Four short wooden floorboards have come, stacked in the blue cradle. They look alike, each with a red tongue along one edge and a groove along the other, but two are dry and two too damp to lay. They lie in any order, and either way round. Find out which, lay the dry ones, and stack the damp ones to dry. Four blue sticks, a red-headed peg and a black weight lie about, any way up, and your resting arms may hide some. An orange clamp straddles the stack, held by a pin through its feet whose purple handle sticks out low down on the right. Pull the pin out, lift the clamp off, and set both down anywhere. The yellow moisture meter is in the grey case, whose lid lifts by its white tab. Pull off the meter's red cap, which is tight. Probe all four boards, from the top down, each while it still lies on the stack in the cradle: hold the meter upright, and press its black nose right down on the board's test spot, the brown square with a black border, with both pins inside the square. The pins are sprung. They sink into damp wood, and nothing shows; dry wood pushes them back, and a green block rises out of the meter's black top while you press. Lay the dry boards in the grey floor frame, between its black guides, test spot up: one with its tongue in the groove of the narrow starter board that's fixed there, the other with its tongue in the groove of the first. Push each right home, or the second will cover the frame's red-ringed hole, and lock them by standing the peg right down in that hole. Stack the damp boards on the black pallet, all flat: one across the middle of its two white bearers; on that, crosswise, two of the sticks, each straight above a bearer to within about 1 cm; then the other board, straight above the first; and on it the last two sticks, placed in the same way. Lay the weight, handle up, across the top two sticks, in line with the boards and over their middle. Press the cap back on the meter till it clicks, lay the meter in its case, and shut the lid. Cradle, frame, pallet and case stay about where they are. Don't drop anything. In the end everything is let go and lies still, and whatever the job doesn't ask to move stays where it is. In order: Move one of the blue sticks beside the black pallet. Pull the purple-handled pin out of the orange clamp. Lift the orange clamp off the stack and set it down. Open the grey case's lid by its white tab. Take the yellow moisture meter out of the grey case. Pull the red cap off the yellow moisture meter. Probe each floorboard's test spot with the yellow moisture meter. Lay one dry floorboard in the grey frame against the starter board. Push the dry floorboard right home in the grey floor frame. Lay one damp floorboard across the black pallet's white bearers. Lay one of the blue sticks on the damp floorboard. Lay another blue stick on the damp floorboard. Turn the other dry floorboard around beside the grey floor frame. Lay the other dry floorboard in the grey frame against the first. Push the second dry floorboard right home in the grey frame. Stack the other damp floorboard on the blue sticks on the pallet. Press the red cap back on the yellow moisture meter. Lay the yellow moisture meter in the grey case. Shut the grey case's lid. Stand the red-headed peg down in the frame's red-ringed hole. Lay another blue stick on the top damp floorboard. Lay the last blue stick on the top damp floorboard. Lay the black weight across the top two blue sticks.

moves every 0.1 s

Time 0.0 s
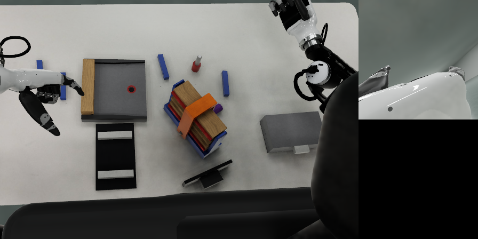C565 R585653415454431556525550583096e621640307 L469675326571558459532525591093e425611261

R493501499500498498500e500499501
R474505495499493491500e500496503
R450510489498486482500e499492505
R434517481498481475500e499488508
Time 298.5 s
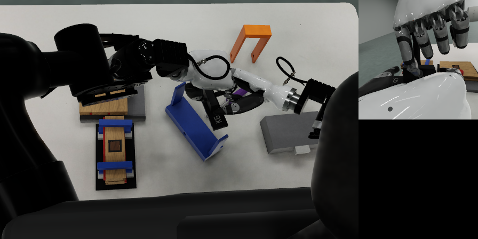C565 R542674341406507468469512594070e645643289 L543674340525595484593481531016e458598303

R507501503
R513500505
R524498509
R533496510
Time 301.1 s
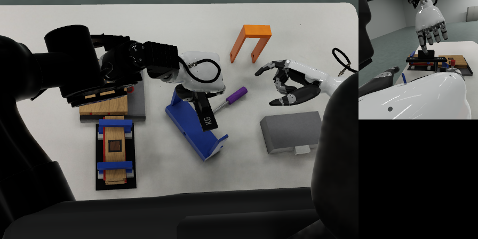C565 R572669345406508467468512594070e657631283 L535677339521597486595483527016e454597300

L425513487506506510490e467484472
L418513477504507510490e464484465
L421512466501508508490e465487461
L433509460500507506490e470490461
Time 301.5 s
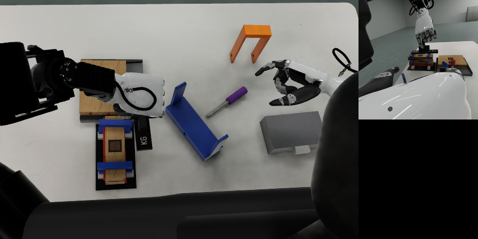C565 R572669346406508468469512594070e657631283 L506683329507599489599495515016e442592289

L450506463499505504490e477493466
L472502476499503501490e486497478
L489500491e494499491
L497500497
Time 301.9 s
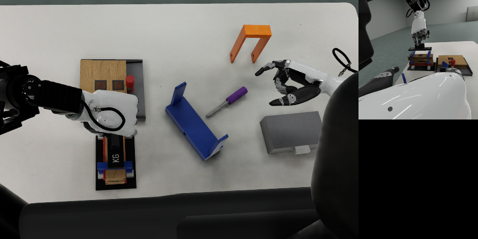C565 R572669346406508468469512594070e657631283 L493684319503599488599498510016e436590279

L499501498
L499502498
L499502499
L499502499
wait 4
L500504500
L500507500
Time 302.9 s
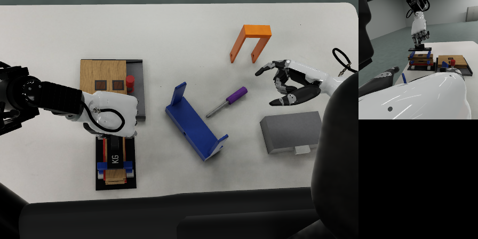C565 R572669346406508468469512594071e657631283 L493686319503599488600498510016e436590280

L500510499
L500513499500500499490
L501510500
L500506499
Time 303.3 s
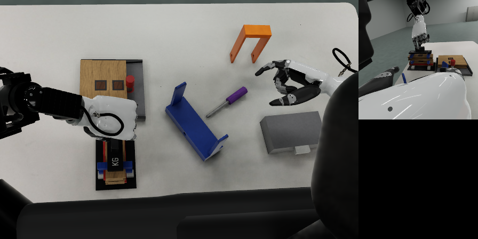C565 R572669346406508468469512594071e657631283 L492690319504599487600498509016e436592282

L501502500500500500532
L500501500500500500532
L500500501500500500520e497503498
L500500500500500500505
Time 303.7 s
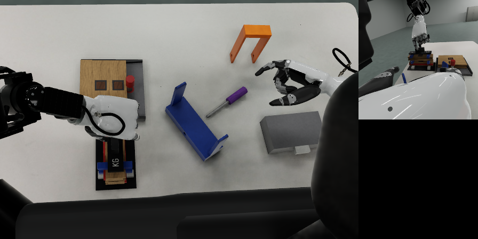C565 R572669346406508468469512594071e657631283 L493690319504599488600497509037e436593282

L498502498
L498501499
hold
L500495500
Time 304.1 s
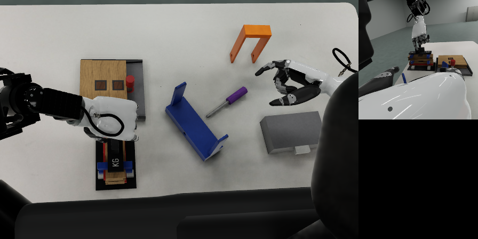C565 R572669346406508468469512594071e657631283 L493690318504599487600498509037e436593281

L500489500
L500485501
L500484502
L500484502
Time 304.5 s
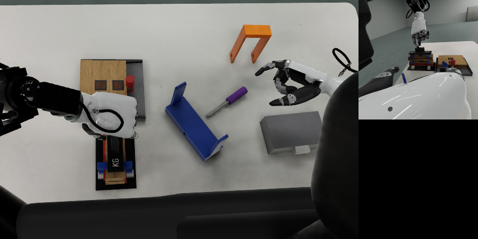C565 R572669346406508468469512594071e657631283 L492685318504599487600498509037e435591278

L497485501
L494486501
L493486501
L492488500
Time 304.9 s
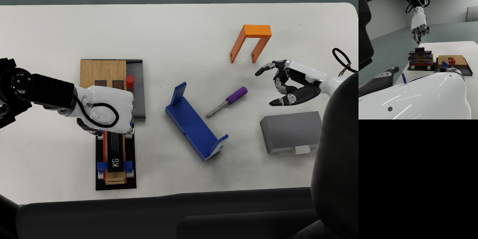C565 R572669346406508468469512594071e657631283 L491680318504599487600497509037e434589275

L490489500
L489489500
L490489501
L491490501
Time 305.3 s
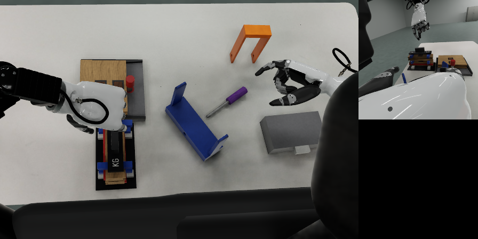C565 R572669346406508468469512594071e657631283 L486675318504599487600498509037e432588271

L494494501e501494496
L498497501e502495500
L502497503
L502499501
